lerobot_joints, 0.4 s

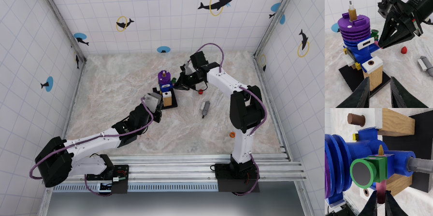R joints 23 114 91 -40 -39 28, 400 -33 145, 11 72 -68, 11 -69 -71, 9. L joints -53 67 33 16 -22 -8, 277 49 201, 84 -46 -29, -48 -88 0, 23. Camera -174 2 945, 49 4 -87, 0 -100 -4
{"right_j1.pos": 22.9, "right_j2.pos": 113.8, "right_j3.pos": 91.5, "right_j4.pos": -39.5, "right_j5.pos": -39.1, "right_j6.pos": 28.1, "right_grip.pos": 10, "left_j1.pos": -53.3, "left_j2.pos": 67.5, "left_j3.pos": 32.6, "left_j4.pos": 16.2, "left_j5.pos": -22.3, "left_j6.pos": -8.0, "left_grip.pos": 24}

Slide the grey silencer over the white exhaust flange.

{"right_j1.pos": 22.5, "right_j2.pos": 113.5, "right_j3.pos": 91.6, "right_j4.pos": -40.3, "right_j5.pos": -39.2, "right_j6.pos": 27.6, "right_grip.pos": 26, "left_j1.pos": -53.3, "left_j2.pos": 67.5, "left_j3.pos": 32.6, "left_j4.pos": 16.2, "left_j5.pos": -22.3, "left_j6.pos": -8.0, "left_grip.pos": 24}
